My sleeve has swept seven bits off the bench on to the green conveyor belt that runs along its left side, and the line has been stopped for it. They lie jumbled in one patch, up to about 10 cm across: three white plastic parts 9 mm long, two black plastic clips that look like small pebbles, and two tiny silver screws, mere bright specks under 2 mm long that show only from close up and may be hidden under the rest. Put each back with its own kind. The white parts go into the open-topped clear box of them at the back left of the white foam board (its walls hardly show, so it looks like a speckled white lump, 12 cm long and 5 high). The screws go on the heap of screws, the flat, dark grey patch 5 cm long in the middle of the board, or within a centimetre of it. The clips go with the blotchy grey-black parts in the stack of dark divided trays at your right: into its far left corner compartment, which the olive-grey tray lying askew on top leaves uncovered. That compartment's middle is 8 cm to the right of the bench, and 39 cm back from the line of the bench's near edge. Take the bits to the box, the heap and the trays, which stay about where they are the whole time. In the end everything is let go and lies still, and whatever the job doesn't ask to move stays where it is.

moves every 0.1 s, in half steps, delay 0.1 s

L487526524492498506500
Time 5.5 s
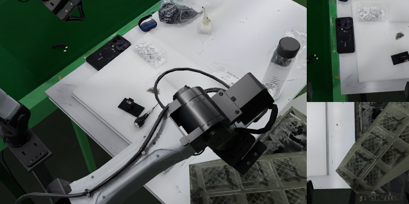C555 R540665342533588535571501430098 L447664439537587534568500427098

L476552547484496513500
L461586568476502518486
L454608572470512524486
L445616572470522524480
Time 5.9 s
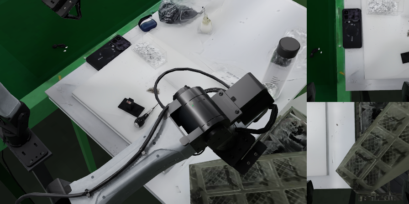C555 R540665342533588535571501430098 L439677451525594523571498430082

L442618572472530523487
L438620571472534523481
L437618572473536521487
L437614570475536523480
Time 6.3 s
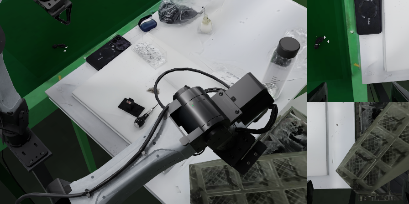C555 R540665342533588535571501430098 L430695462516599506565494424060

L434606572479536524487
L432584574487532524481
L430570568494530525487
L438578560499524518493
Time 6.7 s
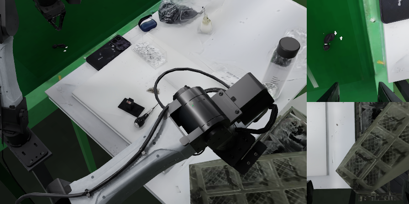C555 R540665342533588535571501430098 L420713474505600494555493417035

L446596554503518511500
L459606544503512506500
L468612533500508503500
L477594528503508500500
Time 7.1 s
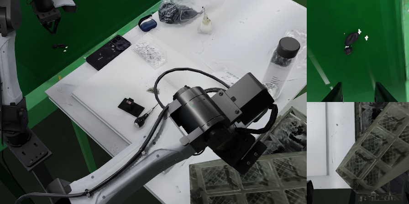C555 R540665342533588535571501430098 L412727481500600495550496414035

L485574527506506500500
L490550521506504500500
L492534517506504500500
L494522506
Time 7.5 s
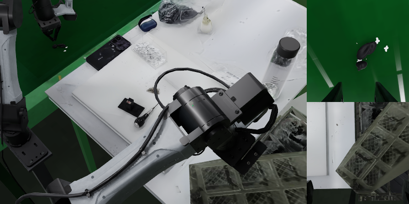C555 R540665342533588535571501430098 L411736486500600501549501413035

L494518497
L494514492493502501500
L494512489493502501500
L494514486492500500500
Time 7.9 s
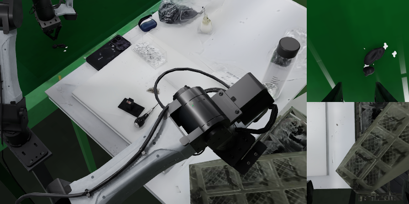C555 R540665342533588535571501430098 L411737487500600503548502412035

L494512486492500500500
L496512487492500500500
L497508489493500501500
L499504490
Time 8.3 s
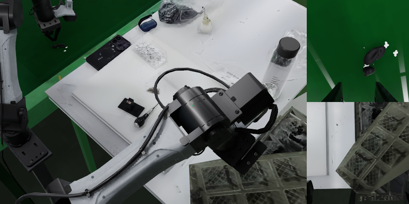C555 R540665342533588535571501430098 L410738486500600500548500412035

L500498494
L500496497
hold
hold
